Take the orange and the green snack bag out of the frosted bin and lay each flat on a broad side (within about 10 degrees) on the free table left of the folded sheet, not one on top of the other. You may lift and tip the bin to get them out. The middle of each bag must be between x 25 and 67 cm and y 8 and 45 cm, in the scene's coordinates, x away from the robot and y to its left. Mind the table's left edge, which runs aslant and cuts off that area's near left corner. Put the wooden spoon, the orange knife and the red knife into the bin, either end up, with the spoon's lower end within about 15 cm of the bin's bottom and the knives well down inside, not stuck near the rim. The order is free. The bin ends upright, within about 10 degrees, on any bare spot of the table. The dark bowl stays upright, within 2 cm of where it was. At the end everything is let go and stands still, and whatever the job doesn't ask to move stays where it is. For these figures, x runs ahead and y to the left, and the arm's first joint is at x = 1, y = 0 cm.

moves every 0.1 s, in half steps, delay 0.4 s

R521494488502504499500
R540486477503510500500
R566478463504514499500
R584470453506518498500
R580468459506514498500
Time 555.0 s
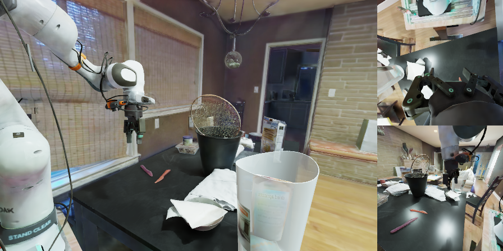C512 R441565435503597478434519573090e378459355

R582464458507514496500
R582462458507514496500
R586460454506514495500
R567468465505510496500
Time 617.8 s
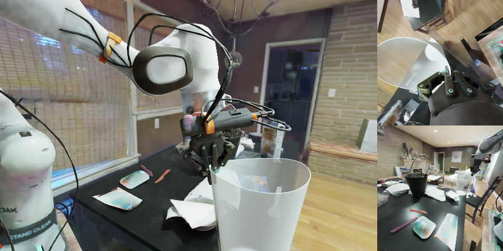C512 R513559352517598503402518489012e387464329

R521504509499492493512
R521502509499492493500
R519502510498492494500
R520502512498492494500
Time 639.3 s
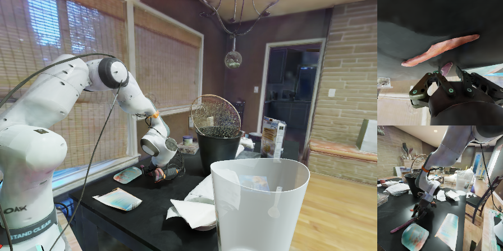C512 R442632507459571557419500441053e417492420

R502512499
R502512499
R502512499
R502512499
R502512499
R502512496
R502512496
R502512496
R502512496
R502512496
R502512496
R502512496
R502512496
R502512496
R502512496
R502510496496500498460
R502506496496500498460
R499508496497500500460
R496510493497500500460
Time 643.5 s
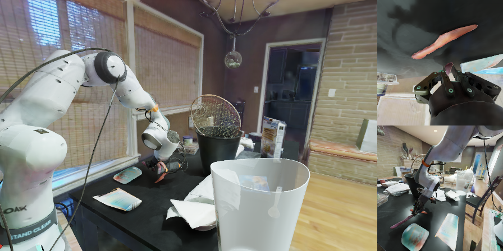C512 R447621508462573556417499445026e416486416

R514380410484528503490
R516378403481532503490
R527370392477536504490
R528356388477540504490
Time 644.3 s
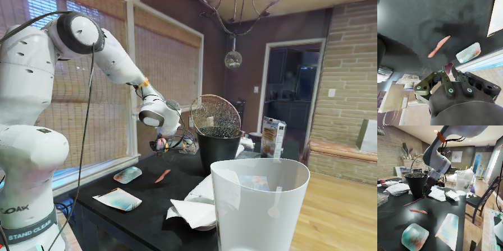C512 R461592488477584549405492469026e408467392

R524368389478540505490
R526364382480540507490
R528366378480540507490
R534380372482538507490
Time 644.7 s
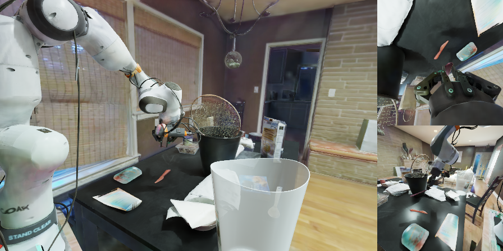C512 R469574477486589543401491487026e404461375

R540394370481536505490
R541420377484528506490e461500438
R538444387485522504490e467500454
R535458395488518505490
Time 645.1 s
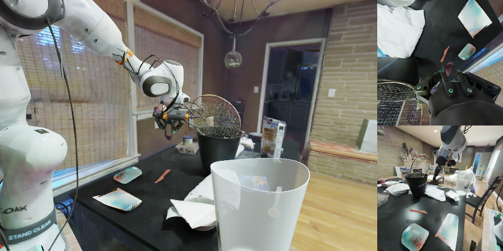C512 R476558464492593536401490504026e400459361

R521474420490514503490
R520474421490514503490
R522472417490514503490
R528468406490514503490
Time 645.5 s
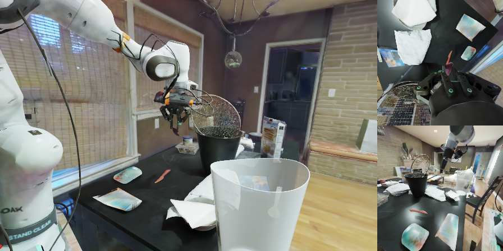C512 R484546448496595532402490517026e396458353

R523470418493512504490
R523470415493512504490
R525470411493512504490
R528468403493512504490
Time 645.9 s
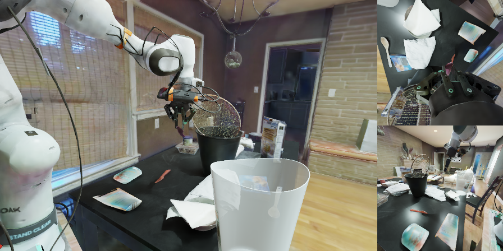C512 R490544439497596528403491523026e395458352

R522472417493510504490
R523470415493510504490
R523470413493508504490
R530468405491510502490
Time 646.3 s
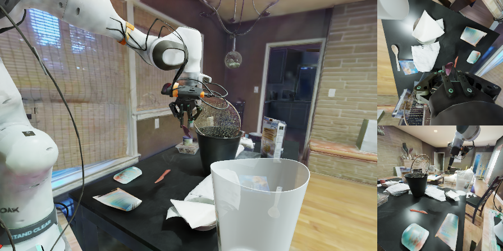C512 R496541428499597526404491528026e395458350

R523474418493508504490
R526474416493508504490
R529474413493508504490
R535474405490508503490
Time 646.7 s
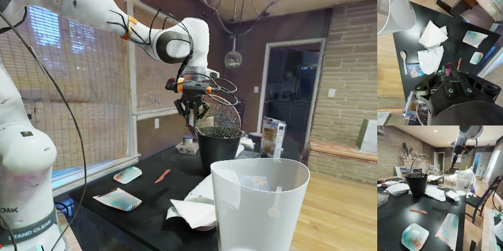C512 R502537417500597523406492534026e395459349

R529480419490506503490
R530480417490508503490
R533478415490508503490
R538476405488510505490
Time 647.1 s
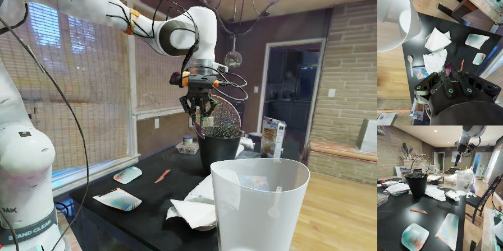C512 R507534408501598521408493538026e395459349

R530480417491508505490
R530478415491508505490
R533478412491508505490
R537474404488510505490
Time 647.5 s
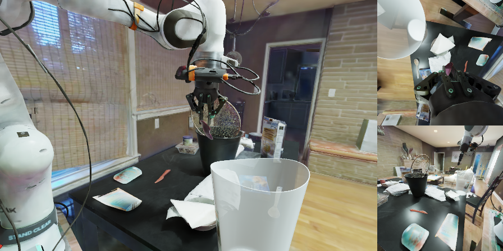C512 R512531398502598519409494542026e396459349

R530478417491508505490
R532478416490508506490
R533478415490508506490
R538474405490510506490
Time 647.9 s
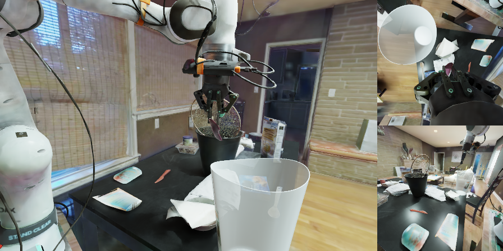C512 R518528388503599516411495545026e399459351

R530478420491508505490
R530476420494510505490
R533474421494510505490
R536472412494512505490
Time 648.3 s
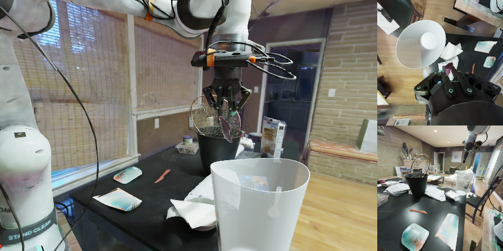C512 R524525377503599512413497549026e403459354

R529476426497510505490
R531480422494510505490
R534482419492512506490
R533482421491512508490
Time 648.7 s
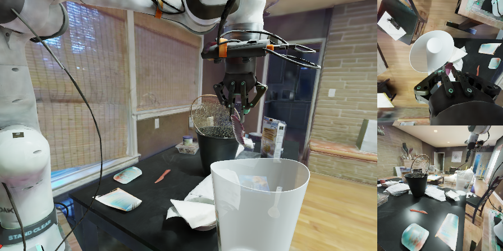C512 R530522367504600508415499553026e408460357

R528510427485516510490
R523536437477520514490
R508564460473522515490
R497580474472524516490
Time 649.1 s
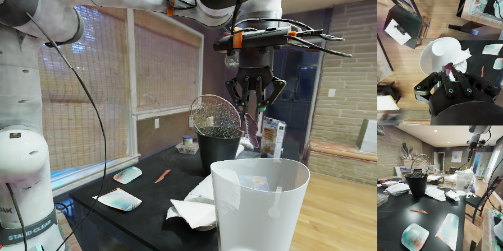C512 R536520357504600505417500556026e414461361

R490584485469524516490
R488558489476520509490
R484560490478518508490e505504509
R481564490478518505490
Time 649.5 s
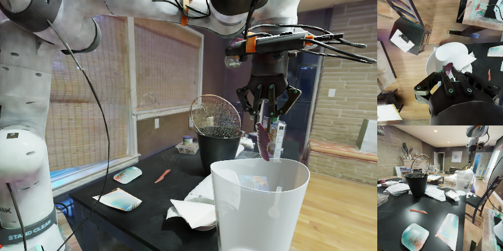C512 R540527350499600496421502561026e421464366

R477576491477520506490
R478560487483518504490
R480566485485516504490
R480568483485514504490
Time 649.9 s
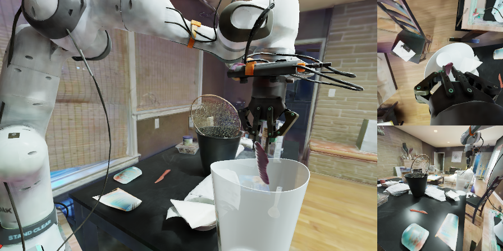C512 R540539351491598484425504566026e427467371

R480578483485512504490
R482560484487510503490
R482564484488508502490
R483568483490508503490
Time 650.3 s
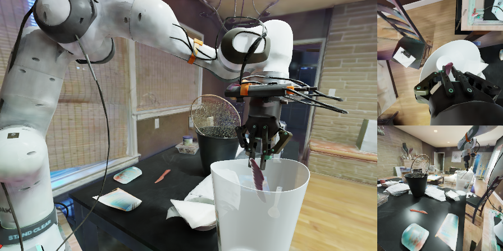C512 R539550352487596476429507570026e429469374

R480576483491508502490
R483560483491508502490
R484564484493508501490
R486568486496508501490
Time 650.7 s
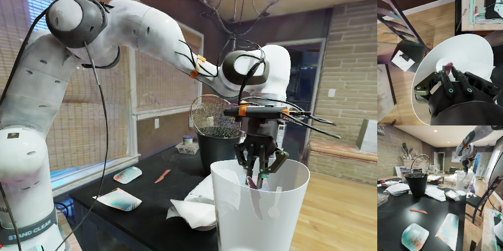C512 R538562351483594472430508570026e433472377

R484572487496508501490
R484570487497508500490
R487562487499508498490
R488550489500508497490
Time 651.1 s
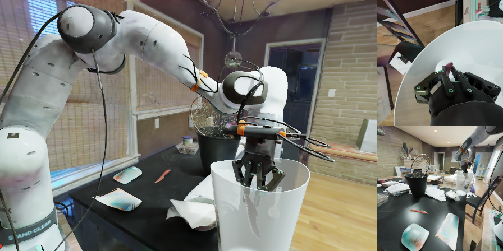C512 R537574350481593468429509570026e436475380

R488536492502508496490
R488522492502508496490
R488514495503508497490
R488510495503510497490
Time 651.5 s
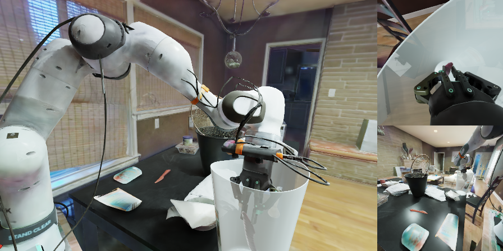C512 R536586349479592466429510570026e439478382

R491508495502508496490
R491510495502508496490
R491510495502508496490e496490483
R488510495502508496490e496490483
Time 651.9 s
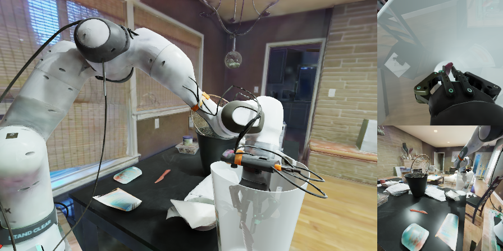C512 R536591349479591466429510569026e441480383

R489504493502508496520
R489496491500508497520
R489490491500508497520
R491486492499508496512
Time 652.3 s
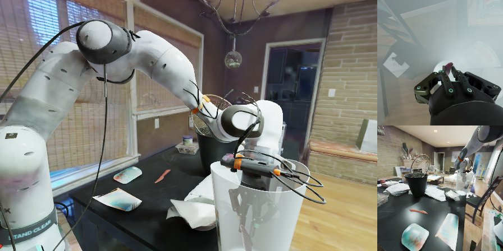C512 R536594349479592466429509570026e442481383

R491486492499508496500
R491486492499508496500
R491486492500508497500
R491486492500506497500
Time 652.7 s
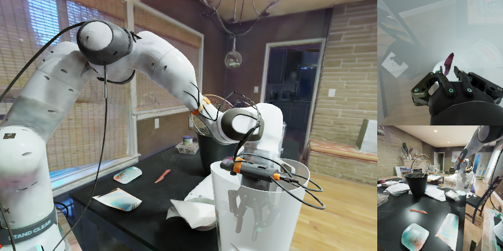C512 R536596349479592467429509570044e443481382

R491486492500506497500
R491486495
R491486495
R492486496
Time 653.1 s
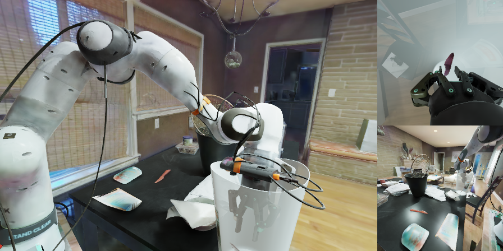C512 R536596349479592467430509571045e443481382

R492486496
R492486496
R490486498
R490486498
R490488498
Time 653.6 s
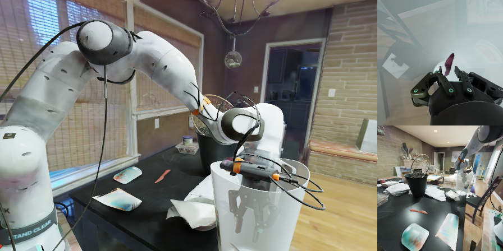C512 R536596349479592467431510571045e443481382

R490490498
R490492498
R492492496
R494494499
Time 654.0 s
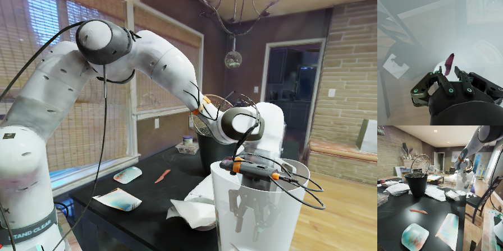C512 R536595349479592467431510572045e442481382

R497496500
hold
hold
hold
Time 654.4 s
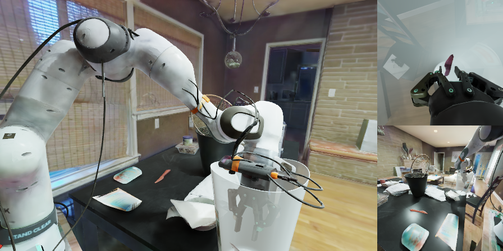C512 R535594348479592468432510572045e442480381

hold
R503474503
R503448503
R505408506
R504376507502500499500
R505348509503500497500
R503332510505502496500
